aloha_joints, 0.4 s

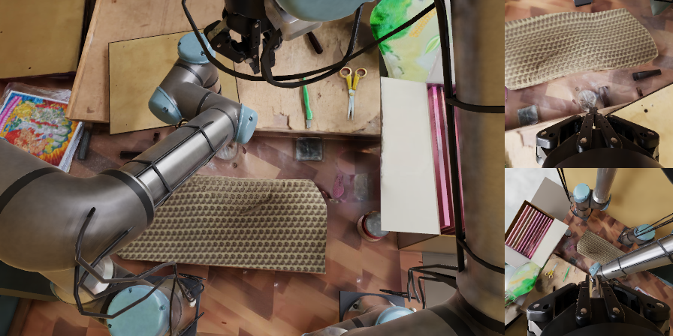R joints 112 -84 45 -51 -90 -9, 368 31 574, -1 0 -100, -52 85 0, 18. L joints 67 -73 113 -125 -91 -9, 513 189 59, -8 1 -100, 22 97 0, 4. Camera 80 3 976, 31 7 -95, 8 -100 -4
[1.178, -1.283, 1.967, -2.174, -1.586, -0.162, 0.04, 1.952, -1.460, 0.785, -0.891, -1.571, -0.160, 0.20]

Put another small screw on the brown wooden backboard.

[1.525, -1.253, 1.909, -2.142, -1.596, -0.207, 0.00, 1.952, -1.460, 0.785, -0.891, -1.571, -0.160, 0.20]
